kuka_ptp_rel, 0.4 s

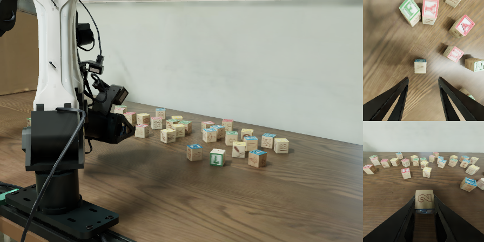R joints 47 111 23 59 43 20, 331 -68 59, 93 0 -36, 0 -100 1, 30. L joints 9 141 129 -73 10 62, 496 304 78, 10 -16 -98, -79 -61 2, 56. Camera -368 -766 341, 77 59 -25, 61 -79 1

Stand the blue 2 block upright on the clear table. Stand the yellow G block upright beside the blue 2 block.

R: PTP_REL {A1 -0.09, A2 -0.08, A3 -0.12, A4 0.14, A5 -0.09, A6 -0.06}
R: GRIP(19.1)
L: PTP_REL {A1 0.10, A2 0.27, A3 0.24, A4 -0.79, A5 0.08, A6 0.21}
L: GRIP(55.8)
